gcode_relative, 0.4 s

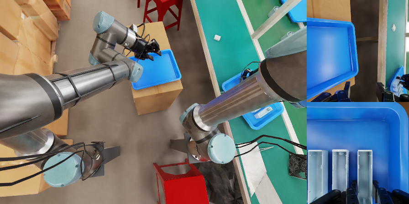R 340 -659 25, 0 0 -100, 92 40 0, 30. L 492 -99 163, 0 -70 -71, 0 -71 70, 50. Camera 68 -3 764, 27 -9 -96, -11 -99 6

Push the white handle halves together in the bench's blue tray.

T1 G91 G1 X1.4 Y2.2 Z33.5 A0.3 B0.1 C6.2 S32.7
T2 G91 G1 X0.0 Y0.0 Z0.0 A0.0 B0.0 C0.0 S49.6
